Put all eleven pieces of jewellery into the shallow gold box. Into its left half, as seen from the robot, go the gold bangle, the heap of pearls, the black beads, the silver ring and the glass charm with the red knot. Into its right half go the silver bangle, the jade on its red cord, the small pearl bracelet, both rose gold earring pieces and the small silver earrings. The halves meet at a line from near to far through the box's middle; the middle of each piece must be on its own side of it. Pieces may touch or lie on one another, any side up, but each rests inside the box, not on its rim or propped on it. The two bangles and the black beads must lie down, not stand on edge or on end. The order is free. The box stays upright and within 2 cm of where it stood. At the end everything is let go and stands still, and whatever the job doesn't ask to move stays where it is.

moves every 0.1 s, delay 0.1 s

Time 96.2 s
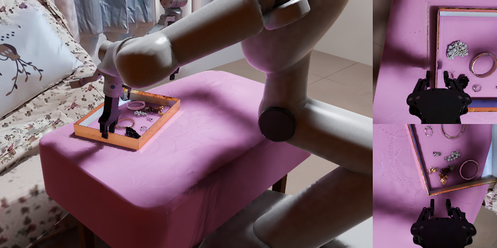C529 R482649604491599488419499559027e551548643 L439672544482598508539500592031e480581469

L499506500500501500470e504508501
L501503500500501500470e504507499
L503502500500501499483
hold
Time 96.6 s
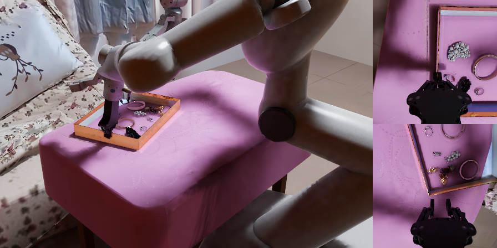C529 R482649604491599488419499559027e551548643 L439673544481598508539500592002e481583470

hold
hold
hold
hold
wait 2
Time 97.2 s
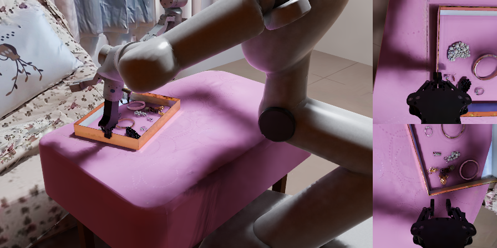C529 R482649604491599488419499559027e551548643 L439673544481598508540500592002e481583470

L501500500
L501498500
L501498500
L500497500
L499496500
L498495499
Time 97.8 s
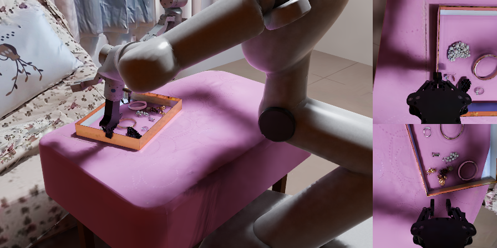C529 R482649604491599488419499559027e551548643 L440673544482598508540500591002e481583470

L497495499
L496494500
L495494501
L495494501
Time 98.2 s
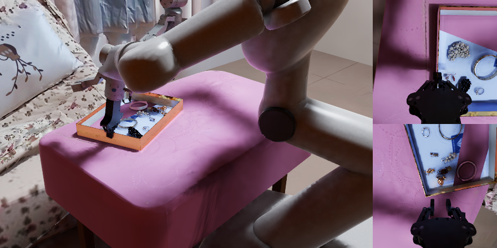C529 R482649604491599488419499559027e551548643 L440673544483598507541500591002e481583470

L495495501
L495495501
L495495501
L495495501
L495495501
L495495501
L496497501
L498498500
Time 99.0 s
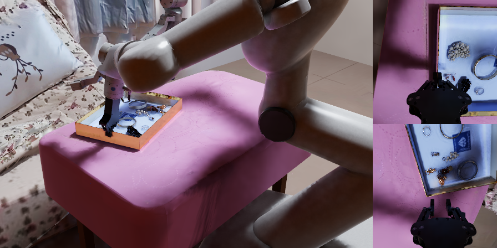C529 R482649604491599488419499559027e551548643 L440672544482598508540500591002e480583469

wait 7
L499501501500500500504
L500502501
hold
L501502501
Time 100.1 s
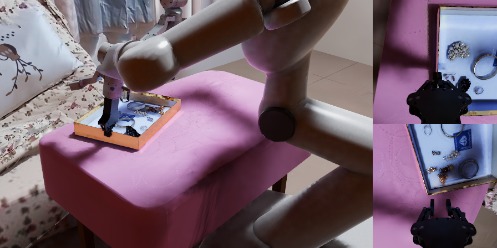C529 R482649604491599488419499559027e551548643 L439671544482598508540500592003e480582469

L501502501500500500524
L501502501500500500524
L502502500500500500517
L502502500
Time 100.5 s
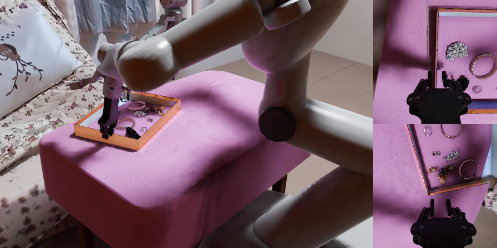C529 R482649604491599488419499559027e551548643 L439671544482598508540499592025e480582469

L501502499
L501503498
L501503498
L502495498
L503488497
L503474497500501502500
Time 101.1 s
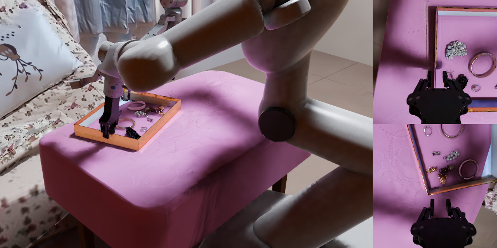C529 R482649604491599488419499559027e551548643 L440669544482598508540499592026e480581467

L505465496501501504500
L512460493503500506500
L519460489503500507500
L522470488502500506500
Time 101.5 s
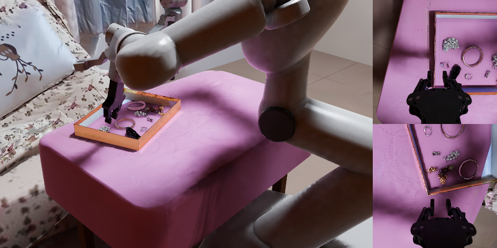C529 R482649604491599488419499559027e551548643 L445653541474596511540500592026e481577460

L522478489502500505500
L514490493
L505500496
L501503498
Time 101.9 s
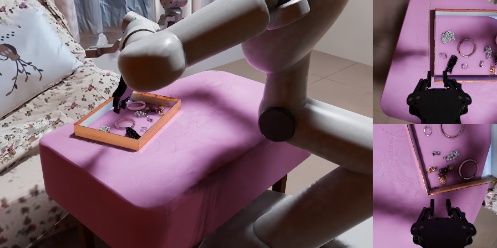C529 R482649604491599488419499559027e551548643 L450647539470595513540500592026e482575453

L501502498
L501502498
L500502498
L500502498
L501502499
L501502499
L501502499
L501502499
L501502499
L501502499
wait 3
L494508501499501499500
L488515502498501497500
L483524506498501495500
L480529510498501494500
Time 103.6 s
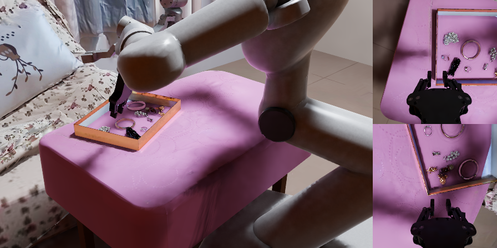C529 R482649604491599488419499559027e551548643 L445653540474596512540500592026e481577457

L481531510497501494500
L483531509497501494500
L488528506498500496500
L493525504
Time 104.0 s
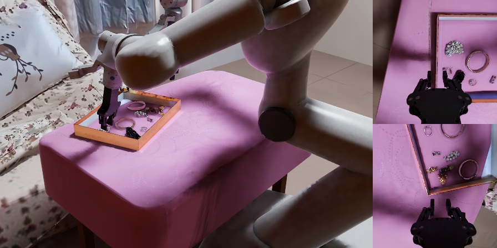C529 R482649604491599488419499559027e551548643 L437665543480598509539500592026e480580466

L499522502
L501519501
L502513500
L502507500
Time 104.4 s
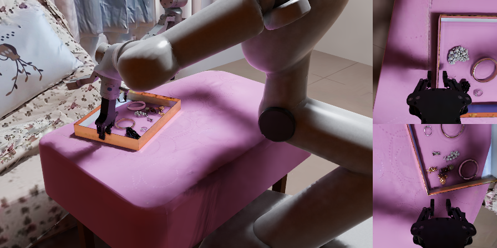C529 R482649604491599488419499559027e551548643 L437673544481598508540500592026e480583470

L502503500499501499474
L502501501499501499474
L502500501500501499487
hold
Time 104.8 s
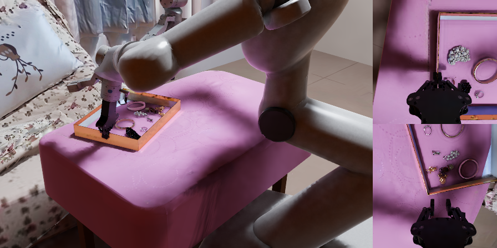C529 R482649604491599488419499559027e551548643 L437673544481598508540500592002e480583471

hold
hold
hold
hold
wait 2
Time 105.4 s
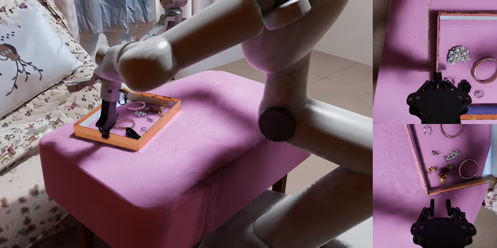C529 R482649604491599488419499559027e551548643 L437673544481598508540500592002e480583471

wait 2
L500499500
L500498500
L500498500
L499497500
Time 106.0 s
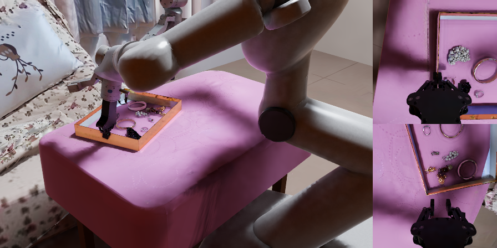C529 R482649604491599488419499559027e551548643 L437673544482598508541500591002e480583471

L498497500
L497497500
L497497500
L497497500
L498498501
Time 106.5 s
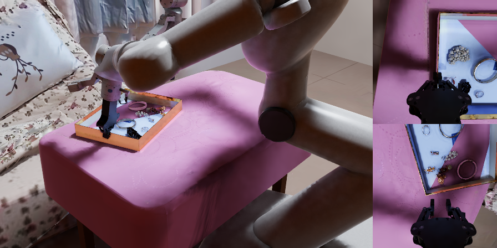C529 R482649604491599488419499559027e551548643 L437673544482598508541500591002e480583471

L498498501
L498498501
L498498501
L498498501
L499499501
hold
hold
L499500501500500501509
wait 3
L499500500500500500522
L500500500500500500522
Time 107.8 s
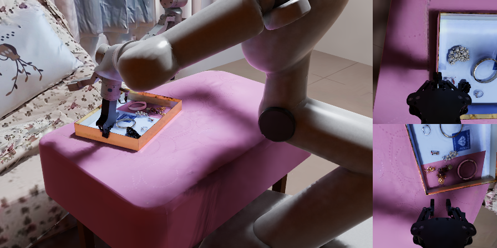C529 R482649604491599488419499559027e551548643 L437672544482598508541500591010e480583471

L501500500500500500514
L501501499
L500501498
L500502498
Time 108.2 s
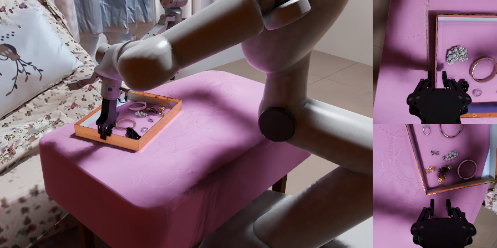C529 R482649604491599488419499559027e551548643 L437672544481598508541500591023e480583471

L500502498
L500501498
L500501498
L500502498
L500502498
L500502498
L500502498
L500502498
L500501498
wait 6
L500501500500500500477
L500501500500500500477
L500500500500500500488
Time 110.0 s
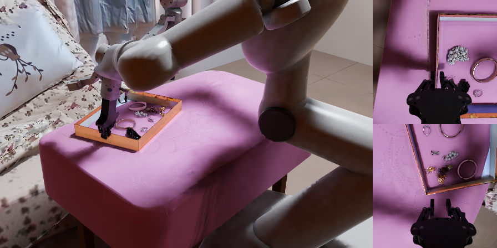C529 R482649604491599488419499559027e551548643 L437672544481598508541500591007e480583471

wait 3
L500499500
L500498500
L500497500
L500496501
